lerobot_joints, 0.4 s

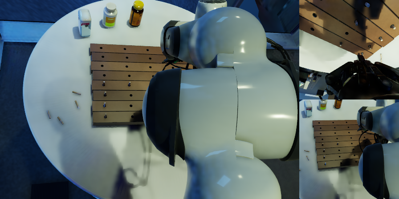R joints 12 38 -27 -102 0 117 133, 541 -184 88, -37 -22 -90, 56 -83 -3, 4. Camera 105 192 850, 48 -22 -85, -6 -98 21
{"j1.pos": 11.8, "j2.pos": 38.4, "j3.pos": -26.8, "j4.pos": -102.2, "j5.pos": -0.2, "j6.pos": 116.8, "j7.pos": 133.4, "grip.pos": 5}

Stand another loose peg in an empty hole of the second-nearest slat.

{"j1.pos": 19.2, "j2.pos": 46.6, "j3.pos": -27.2, "j4.pos": -91.8, "j5.pos": -8.0, "j6.pos": 105.8, "j7.pos": 136.2, "grip.pos": 0}
